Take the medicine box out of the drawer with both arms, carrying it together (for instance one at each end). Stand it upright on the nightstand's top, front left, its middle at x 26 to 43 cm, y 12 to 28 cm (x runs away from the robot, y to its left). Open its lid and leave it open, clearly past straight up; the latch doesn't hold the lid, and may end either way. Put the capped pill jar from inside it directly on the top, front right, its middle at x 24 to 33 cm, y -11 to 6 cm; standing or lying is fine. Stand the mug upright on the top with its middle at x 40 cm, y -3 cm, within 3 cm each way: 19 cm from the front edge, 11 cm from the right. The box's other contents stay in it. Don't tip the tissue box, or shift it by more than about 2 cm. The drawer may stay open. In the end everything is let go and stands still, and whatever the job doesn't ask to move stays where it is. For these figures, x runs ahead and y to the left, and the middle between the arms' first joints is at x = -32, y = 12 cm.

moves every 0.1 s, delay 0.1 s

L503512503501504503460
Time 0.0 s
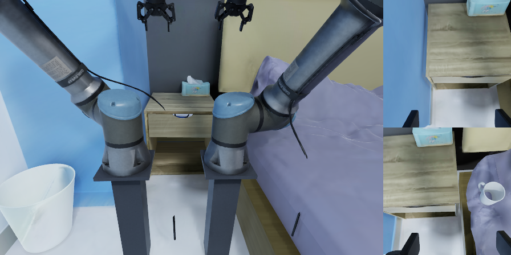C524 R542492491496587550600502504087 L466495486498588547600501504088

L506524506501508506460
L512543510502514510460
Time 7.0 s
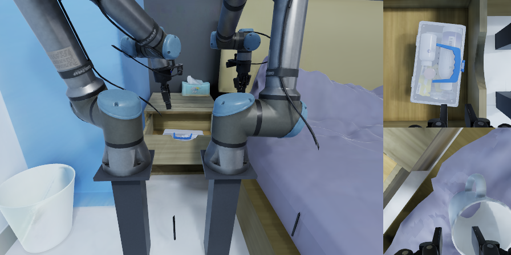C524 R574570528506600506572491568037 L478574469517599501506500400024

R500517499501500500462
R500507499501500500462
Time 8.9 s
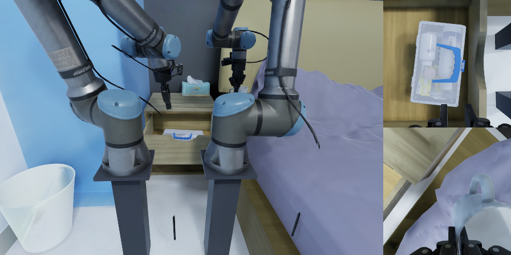C524 R564566534506600507572491568007 L478574469517599501506500400024

R451496533
R452502532
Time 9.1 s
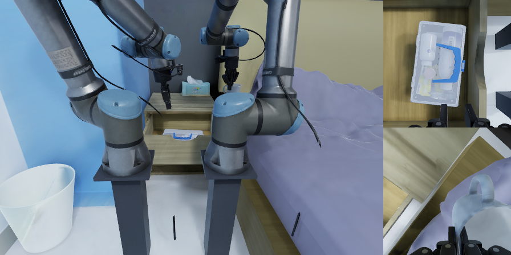C524 R557564539506600507572491568007 L478574469517599501506500400024

R454505531
R455507530
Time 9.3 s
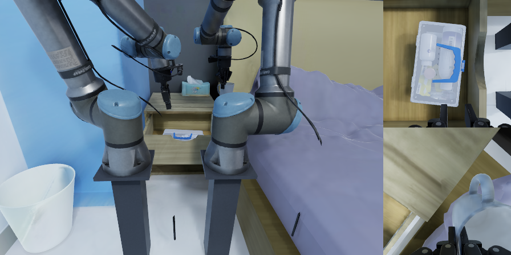C524 R548565545506600507572491568007 L478574469517599501506500400024

R455507530
R455507530
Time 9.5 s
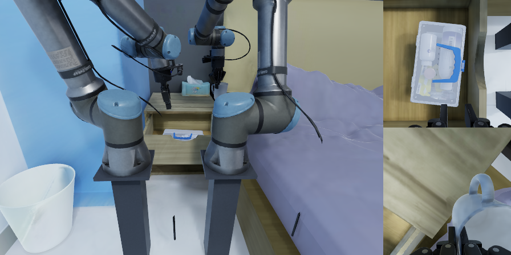C524 R538566552506600507572491568007 L478574469517599501506500400024

R455507529
R455507530
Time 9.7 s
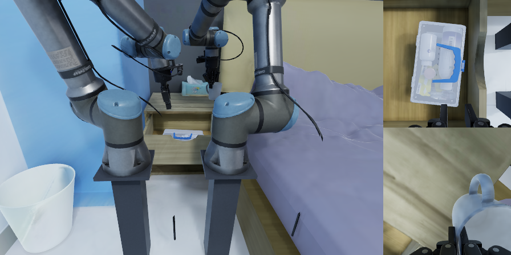C524 R532567556506600507572491568007 L478574469517599501506500400024

R455507529
R462512525
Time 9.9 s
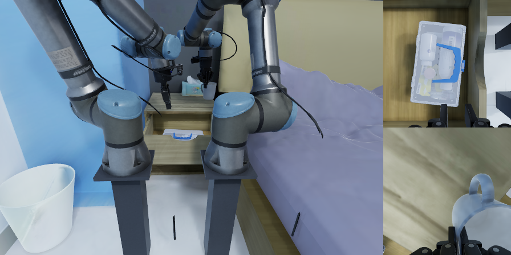C524 R524568561506600507572491568007 L478574469517599501506500400024

R469517520
R484519511
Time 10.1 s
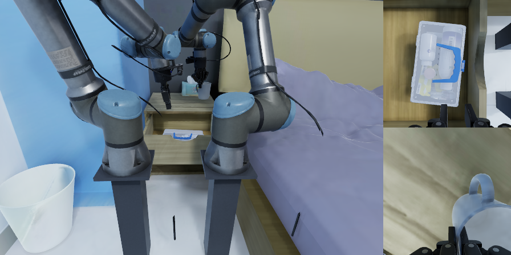C524 R517570566506600507572491568007 L478574469517599501506500400024

R493517506
R500511500500500499525
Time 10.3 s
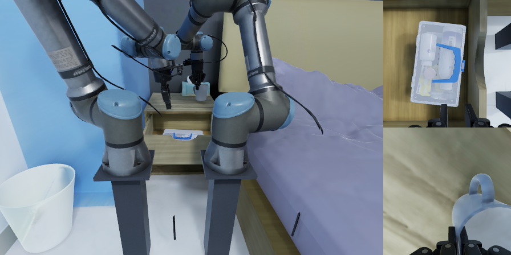C524 R514573568506600507572491568007 L478574469517599501506500400024

R501507499500500499525
R500502499500500499525
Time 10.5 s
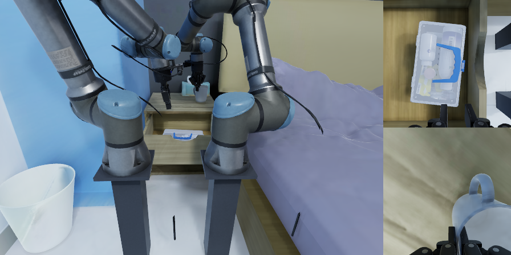C524 R514575568507600507572490568013 L478574469517599501506500400024

R500502500499500500513
R500494500
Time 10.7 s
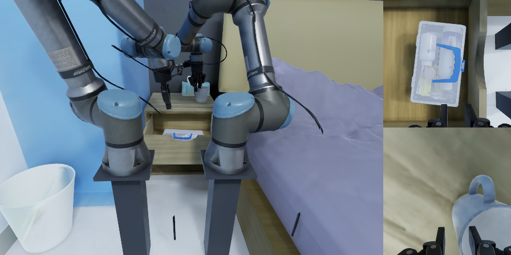C524 R514575568507599507572490568031 L478574469517599501506500400024

R500486500
R501474499
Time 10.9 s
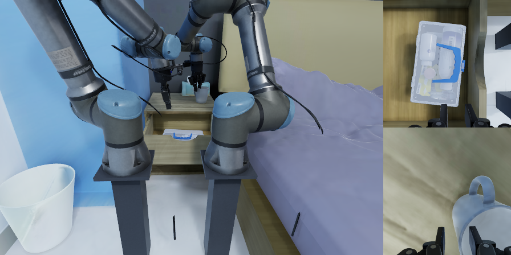C524 R514573568507600506572491568031 L478574469517599501506500400024

R500464500
R500466500
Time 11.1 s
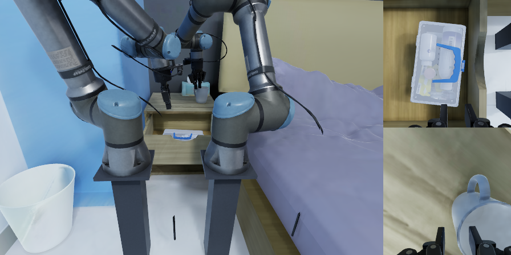C524 R514569568507600506572491568031 L478574469517599501506500400024

R500473500
R501487500
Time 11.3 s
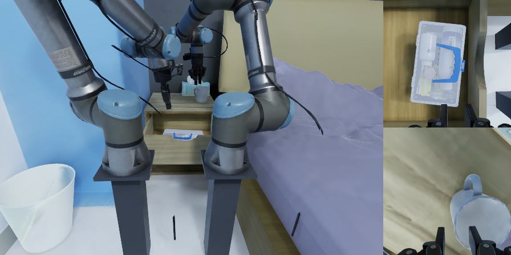C524 R514562568507600506572491568031 L478574469517599501506500400024

R501494500
hold
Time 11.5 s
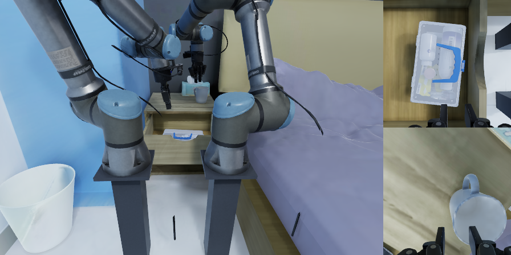C524 R514561568507600506572491568031 L478574469517599501506500400024

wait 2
R501503488500497501492 L493508505502501500500
R503507476500495501492 L485516511504502501500
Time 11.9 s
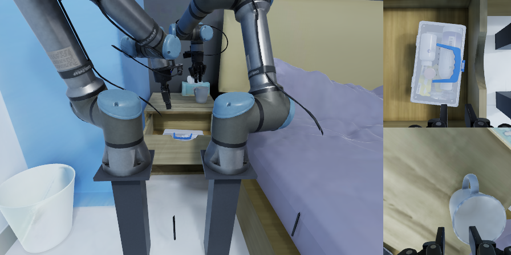C524 R514561567507600506572491569031 L478574470517598501506500400024

R505513456500491502492 L474532520507503503500
R506516446500489502500 L469541524508504505500
